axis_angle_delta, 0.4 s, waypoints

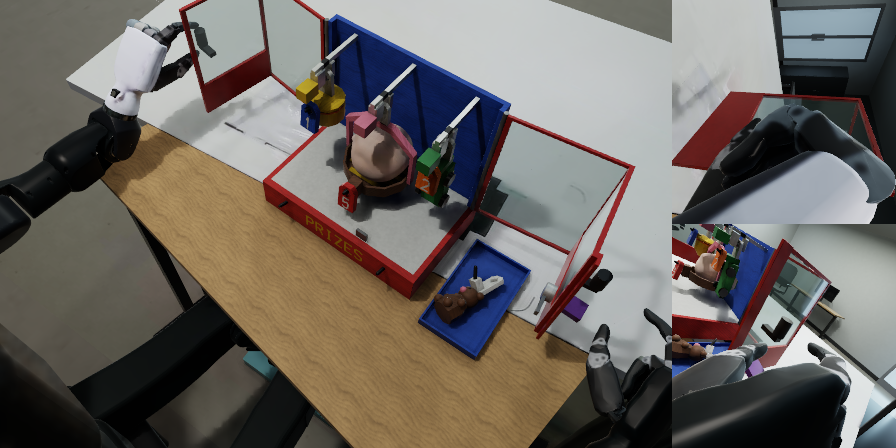R 580 -415 193, 60 80 1, 69 -52 50, 42, tips -22 102 165, -25 162 181, -27 98 112, -47 103 114, -63 103 107. L 566 363 181, 91 -38 -18, 17 -6 98, 46, tips 48 103 159, 50 172 163, 42 111 102, 62 113 95, 78 117 89. Camera 156 -340 821, 40 37 -84, 68 -74 0

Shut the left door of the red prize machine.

right position: 0.0 -0.1 -0.1; rotation: 0.96 0.10 0.25 0.2; gripper: 4.6; thumb: 0.0 0.1 0.0; index: 0.0 -0.2 0.0; little: 0.0 0.0 0.0
left position: 0.4 -0.2 0.0; rotation: 0.69 -0.40 -0.60 0.9; gripper: 5.3; thumb: 0.0 0.0 0.0; index: 0.0 -0.1 0.0
